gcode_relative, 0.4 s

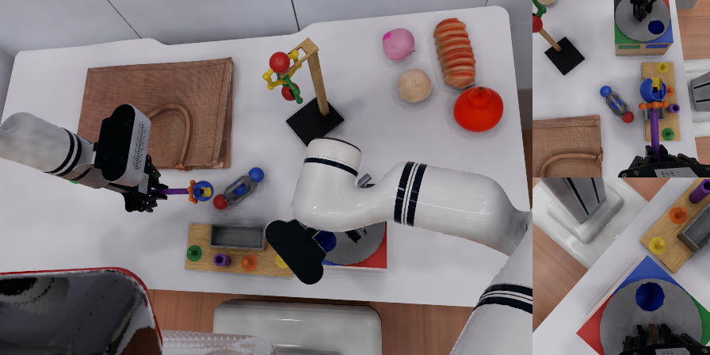R 247 -170 96, 0 0 -100, 73 69 0, 26. L 278 127 207, -1 -15 -99, -100 1 0, 9. Camera 134 -204 831, 25 23 -94, 5 -97 -22

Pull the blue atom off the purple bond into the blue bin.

T1 G91 G1 X-0.5 Y3.7 Z17.5 A1.2 B0.9 C-1.0 S48.6
T2 G91 G1 X0.0 Y0.0 Z0.0 A0.0 B0.0 C0.0 S0.0
